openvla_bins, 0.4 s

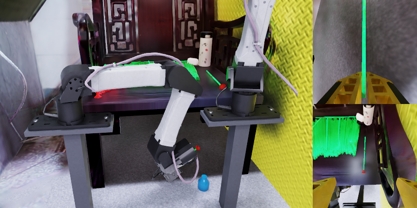R 254 -363 812, -5 60 80, 100 -3 8, 94. L 47 253 967, 4 29 96, 55 79 -27, 4. Camera 638, 0 -92 -39

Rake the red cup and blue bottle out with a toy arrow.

128 128 128 128 128 128 255 128 131 121 127 149 136 0
